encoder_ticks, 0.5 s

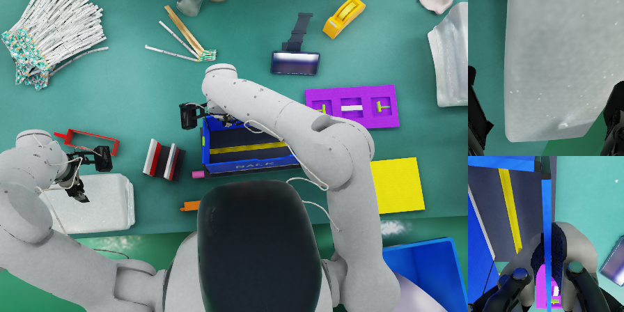R joints -141 101 129 -70 30 -35 52, 440 24 201, 1 0 -100, 100 6 1, 5. L joints 113 64 -65 -109 30 -41 12, 267 443 196, -17 -5 -98, -96 -22 17, 99. Camera 147 17 1279, 16 -1 -99, -6 -100 0
440,3198,3513,1256,2388,1646,2642,5,3332,2772,1307,811,2384,1580,2181,99

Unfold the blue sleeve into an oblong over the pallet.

412,3204,3539,1289,2389,1651,2669,0,3370,2767,1320,874,2558,1548,2309,100
